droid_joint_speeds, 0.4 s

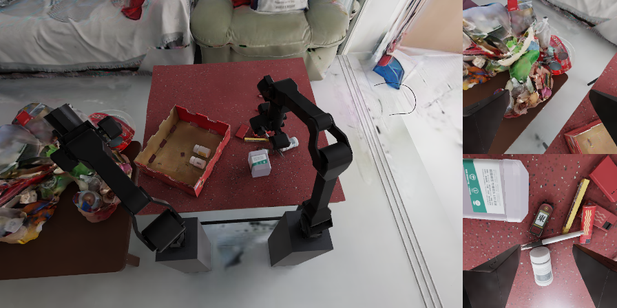R joints 17 105 86 -70 0 -83, 327 -130 110, 1 1 -100, 98 17 1, 57. L joints 43 69 68 -43 1 0, 254 459 248, 53 46 -71, 67 -74 2, 86. Camera -174 43 879, 49 -2 -87, -6 -100 -1

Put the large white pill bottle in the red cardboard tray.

[-0.58, 0.06, -0.08, 0.11, 0.01, -0.86, 0.33, 0.00, 0.00, 0.00, 0.00, 0.00, 0.00, 0.00]
